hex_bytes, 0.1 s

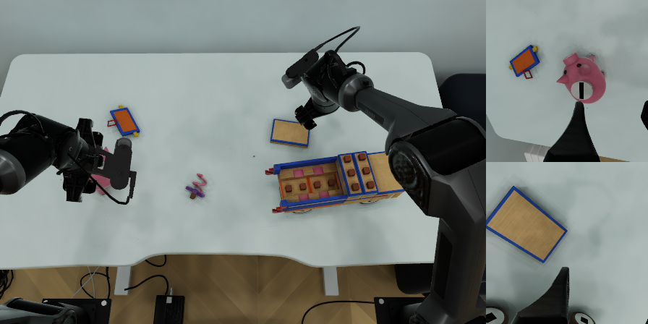R 197 728 452, 25 93 27, 80 -36 48, 86. L -280 666 283, -6 97 25, -8 24 -97, 59. Camera 854, 1 92 40, 100 -1 0

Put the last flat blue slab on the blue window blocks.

8187E480984A7E574426380080080080080080069E
